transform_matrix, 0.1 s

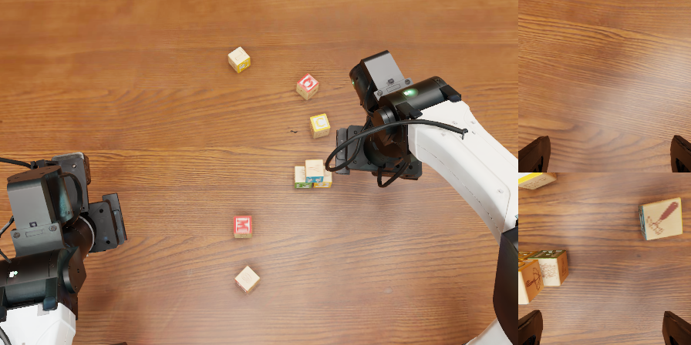R 322 -122 96, 11 8 -99, -7 -99 -9, 72. L 236 292 153, 55 9 -83, 17 -99 0, 72. Camera 12 33 907, 35 2 -94, -1 -100 -2
right matrix: 0.992 -0.070 0.108 0.322 -0.079 -0.994 0.078 -0.122 0.102 -0.085 -0.991 0.096; gripper: 0.072
left matrix: 0.817 0.168 0.552 0.236 0.139 -0.986 0.095 0.292 0.560 -0.001 -0.829 0.153; gripper: 0.072

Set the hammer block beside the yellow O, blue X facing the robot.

right matrix: 0.986 0.030 0.162 0.336 0.023 -0.999 0.042 -0.146 0.163 -0.037 -0.986 0.090
left matrix: 0.817 0.167 0.552 0.236 0.138 -0.986 0.095 0.292 0.560 -0.001 -0.829 0.152
